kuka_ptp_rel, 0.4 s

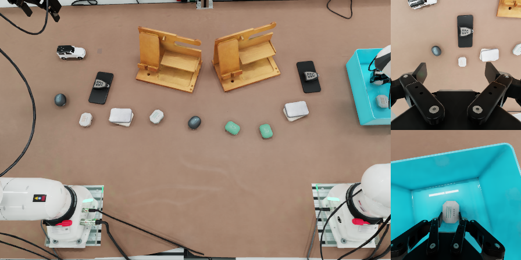R joints -19 24 -4 -134 25 171 -35, 513 -760 21, 24 -5 -97, -20 -98 0, 46. L joints 0 -2 -2 -101 3 96 10, 541 508 419, -4 6 -100, -23 -97 -5, 88. Camera -48 26 1045, 32 2 -95, -1 -100 -3

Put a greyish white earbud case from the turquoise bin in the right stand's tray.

R: PTP_REL {A1 2.19, A2 -4.04, A3 -2.67, A4 -1.41, A5 -2.03, A6 -2.72, A7 1.96}
R: GRIP(5.8)
